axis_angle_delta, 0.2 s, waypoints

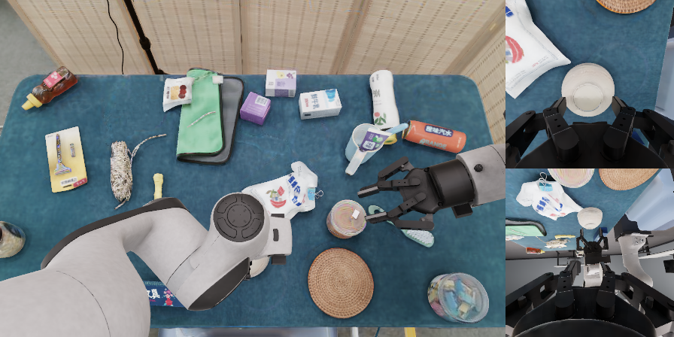R 389 -251 250, -15 90 -42, -99 -13 7, 38. L 336 -15 74, 0 0 -100, -100 1 0, 72. Camera 233 -33 834, 37 0 -93, -1 -100 0

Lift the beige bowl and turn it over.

right position: 0.0 0.0 0.0; rotation: -0.46 0.39 0.80 0.1; gripper: 3.9
left position: 0.1 -0.2 -0.7; rotation: -0.36 -0.92 0.14 0.3
